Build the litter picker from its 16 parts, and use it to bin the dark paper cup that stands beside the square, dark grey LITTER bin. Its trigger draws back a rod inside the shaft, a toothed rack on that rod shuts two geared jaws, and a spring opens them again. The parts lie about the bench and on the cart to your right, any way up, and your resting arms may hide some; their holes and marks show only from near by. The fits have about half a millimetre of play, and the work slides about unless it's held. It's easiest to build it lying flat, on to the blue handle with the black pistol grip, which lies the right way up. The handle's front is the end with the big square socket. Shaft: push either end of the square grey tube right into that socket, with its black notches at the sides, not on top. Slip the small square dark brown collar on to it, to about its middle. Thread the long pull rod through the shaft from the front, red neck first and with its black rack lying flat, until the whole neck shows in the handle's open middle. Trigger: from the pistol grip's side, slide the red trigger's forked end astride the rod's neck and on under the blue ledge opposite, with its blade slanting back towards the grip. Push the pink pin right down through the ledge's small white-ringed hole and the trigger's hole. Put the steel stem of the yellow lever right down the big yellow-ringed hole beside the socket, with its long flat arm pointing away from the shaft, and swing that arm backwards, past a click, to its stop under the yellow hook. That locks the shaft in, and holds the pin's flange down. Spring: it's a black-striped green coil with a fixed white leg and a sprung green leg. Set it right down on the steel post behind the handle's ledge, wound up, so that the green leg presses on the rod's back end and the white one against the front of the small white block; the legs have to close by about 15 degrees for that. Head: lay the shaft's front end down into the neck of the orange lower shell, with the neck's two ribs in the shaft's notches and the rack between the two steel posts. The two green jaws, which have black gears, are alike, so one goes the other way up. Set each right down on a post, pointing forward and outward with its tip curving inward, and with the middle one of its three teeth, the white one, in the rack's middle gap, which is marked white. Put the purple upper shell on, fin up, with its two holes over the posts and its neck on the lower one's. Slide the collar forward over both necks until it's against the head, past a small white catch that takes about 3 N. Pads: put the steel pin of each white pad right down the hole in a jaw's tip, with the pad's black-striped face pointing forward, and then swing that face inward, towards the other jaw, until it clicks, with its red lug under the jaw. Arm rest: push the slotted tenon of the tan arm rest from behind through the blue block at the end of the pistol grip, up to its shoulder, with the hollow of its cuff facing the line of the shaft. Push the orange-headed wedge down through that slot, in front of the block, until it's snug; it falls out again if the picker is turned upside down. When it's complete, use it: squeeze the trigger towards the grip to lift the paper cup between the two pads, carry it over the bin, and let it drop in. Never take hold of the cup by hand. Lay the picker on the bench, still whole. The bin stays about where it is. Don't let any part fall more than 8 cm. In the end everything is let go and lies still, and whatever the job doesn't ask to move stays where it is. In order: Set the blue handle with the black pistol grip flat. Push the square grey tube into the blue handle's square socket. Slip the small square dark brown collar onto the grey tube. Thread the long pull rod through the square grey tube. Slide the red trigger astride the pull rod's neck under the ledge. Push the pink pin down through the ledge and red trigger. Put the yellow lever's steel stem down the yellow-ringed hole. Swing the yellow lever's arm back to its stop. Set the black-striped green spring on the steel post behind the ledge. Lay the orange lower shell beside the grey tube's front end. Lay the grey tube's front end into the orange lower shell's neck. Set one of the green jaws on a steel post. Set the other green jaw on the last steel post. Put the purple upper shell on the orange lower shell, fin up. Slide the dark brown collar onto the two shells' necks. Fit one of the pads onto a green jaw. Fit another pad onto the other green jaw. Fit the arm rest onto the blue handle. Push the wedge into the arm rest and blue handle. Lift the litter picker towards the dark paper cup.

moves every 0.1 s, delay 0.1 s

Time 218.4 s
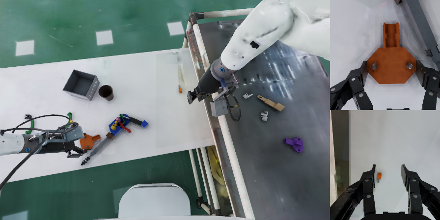C572 R539658314490599503406492466041e588534283 L417701275531594514541499409080e383558229

hold
L497500499
hold
hold
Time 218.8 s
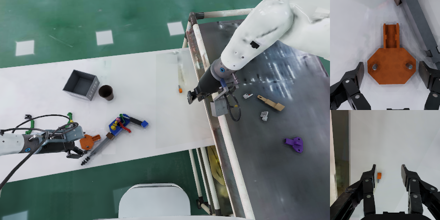C572 R539658314490599503406492466041e588534283 L417701275531594514541499409087e383558229

hold
hold
L499495500
L497491499
L494482497
